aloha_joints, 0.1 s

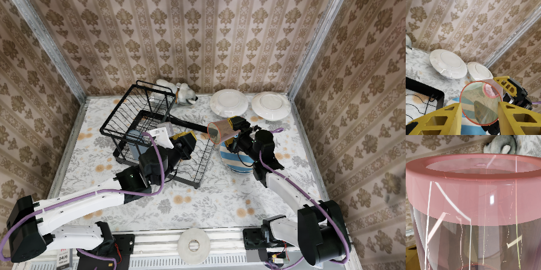R joints 13 69 32 27 -20 98, 364 -162 223, 82 54 -17, -26 9 -96, 75. L joints -60 72 53 12 -30 -42, 278 -9 313, 86 -50 -12, -33 -71 63, 30. Camera -136 -34 924, 56 -3 -83, -4 -100 1
[-1.046, 1.260, 0.926, 0.210, -0.524, -0.733, 0.31, 0.230, 1.196, 0.561, 0.471, -0.353, 1.718, 0.77]

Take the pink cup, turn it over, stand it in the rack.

[-1.099, 1.326, 0.872, 0.389, -0.544, -0.794, 0.31, 0.211, 1.137, 0.520, 0.462, -0.326, 1.815, 0.34]
